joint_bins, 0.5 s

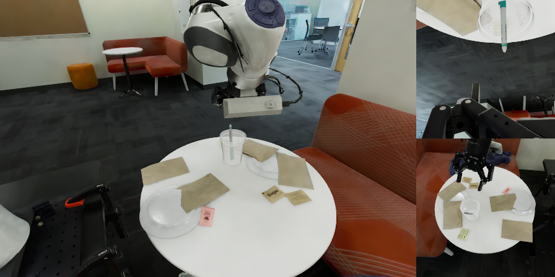R joints -28 27 31 -118 50 148 -112, 640 111 231, 25 60 -76, -92 39 0, 88. Camera 299 -398 489, 37 77 -52, 89 -45 -4

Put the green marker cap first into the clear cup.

127 128 129 128 127 129 128 255
